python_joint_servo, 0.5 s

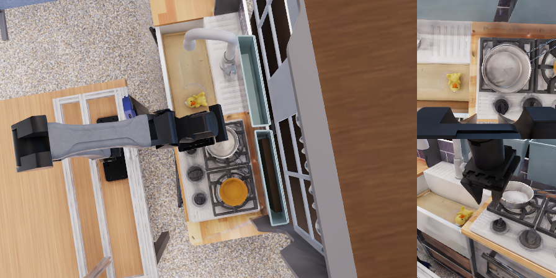R joints -1 76 51 -45 0 -3, 243 -7 62, 33 0 -94, 3 -100 2, 40. Camera 291 -72 962, 1 5 -100, 98 -17 0
arm.servo_j([-0.020, 1.328, 0.883, -0.790, -0.005, -0.056])
arm.gripper.move(0.040)

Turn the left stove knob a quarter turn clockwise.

arm.servo_j([-0.143, 1.328, 0.866, -0.792, -0.087, -0.253])
